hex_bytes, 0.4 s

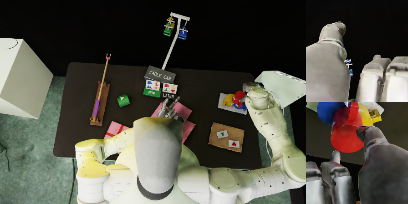R 475 1154 457, 0 100 0, -45 0 -89, 44, tips -35 -69 202, -32 -121 202, -16 -76 100, 4 -80 92, 22 -87 79. L 92 1101 410, 34 -80 50, 77 54 34, 70, tips -44 66 199, -43 149 198, -12 79 98, 5 80 91, 25 86 80. Camera 1310, -1 94 34, 100 1 0

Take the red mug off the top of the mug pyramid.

80080B86180E8218193287B98B88177A27278198008008008008008008008008008008008008008008003D0800800800800800800800800800800800800800800800
